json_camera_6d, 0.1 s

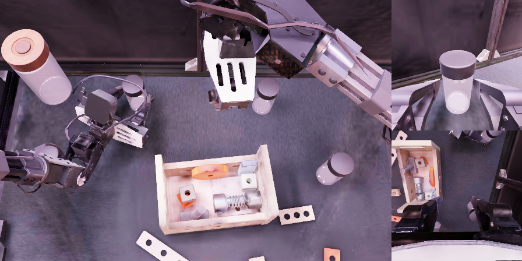R 37 -66 578, -3 37 93, -10 -92 37, 52. L -129 -78 788, 42 -75 51, 90 40 -16, 52. Camera 752, 0 -36 -93
{"right": {"position": [0.037, -0.066, 0.578], "rotation": [-0.994, 0.083, -0.067, -0.102, -0.925, 0.367], "gripper": 0.052}, "left": {"position": [-0.129, -0.078, 0.788], "rotation": [0.086, -0.527, -0.845, 0.904, 0.397, -0.156], "gripper": 0.052}}

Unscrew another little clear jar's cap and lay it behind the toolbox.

{"right": {"position": [0.037, -0.066, 0.578], "rotation": [-0.994, 0.083, -0.067, -0.102, -0.925, 0.366], "gripper": 0.053}, "left": {"position": [-0.129, -0.079, 0.788], "rotation": [0.086, -0.527, -0.845, 0.904, 0.397, -0.156], "gripper": 0.049}}
